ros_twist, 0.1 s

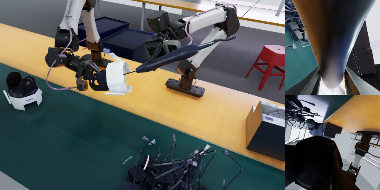R 314 -9 157, -17 94 -30, -91 -26 -32, 3. L 286 194 265, 95 20 -24, 29 -32 90, 35. Camera 881 421 580, -75 -32 -58, -44 90 7

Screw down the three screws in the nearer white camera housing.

right_twist: {linear: {x: 0.000, y: 0.000, z: 0.000}, angular: {x: 0.00, y: 0.00, z: 0.00}}
right_gripper: {position: 0.000}
left_twist: {linear: {x: -0.010, y: 0.024, z: 0.004}, angular: {x: 0.00, y: 0.00, z: 0.00}}
left_gripper: {position: 0.000}
